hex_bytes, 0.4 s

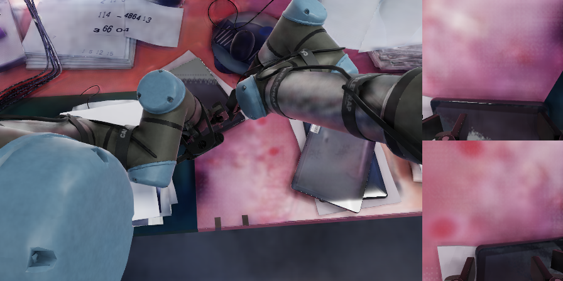R 72 783 487, -36 91 -19, -72 -40 -56, 61. L -12 789 434, 24 94 24, -86 32 -40, 74. Camera 826, 0 89 46, 100 0 0

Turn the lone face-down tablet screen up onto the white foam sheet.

8017FF7FB80080080050080480C8268008008002A0
